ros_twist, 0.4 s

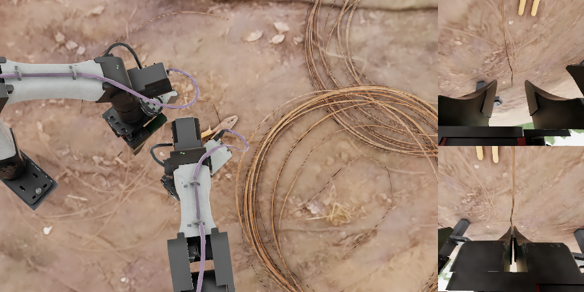R 199 -15 349, -1 16 -99, -7 -99 -16, 0. L 218 140 370, -4 -15 -99, -12 -98 16, 60. Camera 68 -258 1570, 22 19 -96, 65 -76 0

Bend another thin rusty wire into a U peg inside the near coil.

right_twist: {linear: {x: 0.057, y: -0.140, z: 0.001}, angular: {x: 0.00, y: 0.00, z: 0.00}}
right_gripper: {position: 0.000}
left_twist: {linear: {x: 0.077, y: 0.143, z: 0.037}, angular: {x: 0.10, y: -0.08, z: 0.19}}
left_gripper: {position: 0.060}
